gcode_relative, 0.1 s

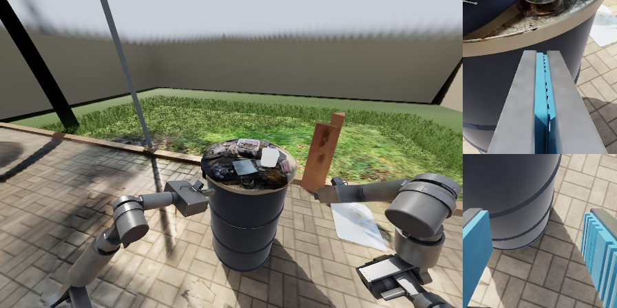R 426 -336 142, 64 3 -77, 5 -100 1, 44. L 485 79 99, 62 -61 -49, -70 -71 0, 0. Base. Camera 51 1 555, 85 -1 -53, 0 -100 1

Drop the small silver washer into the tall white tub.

T1 G91 G1 X0.0 Y0.0 Z0.0 A0.0 B0.0 C0.0 S44.4
M100 (base) 4.6 1.9 0.0
